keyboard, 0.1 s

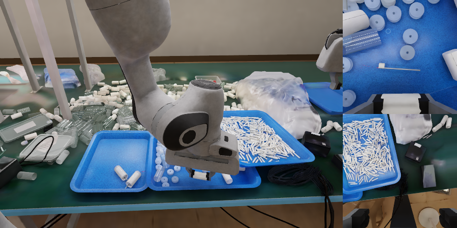R 445 196 457, 0 100 -3, 100 0 -8, 78. L 84 459 415, 3 100 -1, 97 -3 -25, 33. Camera 498, 0 52 86, 100 0 0

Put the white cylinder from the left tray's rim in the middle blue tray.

L> x1
